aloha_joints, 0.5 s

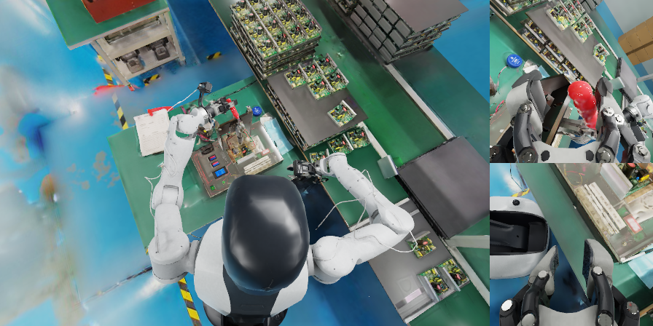R joints -14 -22 -4 -89 -53 -56 -10, 376 -202 223, -1 81 -59, 100 1 0, 31. L joints 37 -70 -71 -76 13 2 -52, 643 99 444, 63 -72 -29, -40 -62 67, 61. Camera 77 23 1299, 31 0 -95, 3 -100 1
[0.648, -1.226, -1.238, -1.330, 0.225, 0.033, -0.912, 0.51, -0.252, -0.392, -0.077, -1.553, -0.924, -0.977, -0.182, 0.26]

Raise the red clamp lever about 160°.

[0.643, -1.238, -1.240, -1.280, 0.215, 0.043, -0.921, 0.50, -0.252, -0.392, -0.077, -1.553, -0.924, -0.977, -0.182, 0.27]
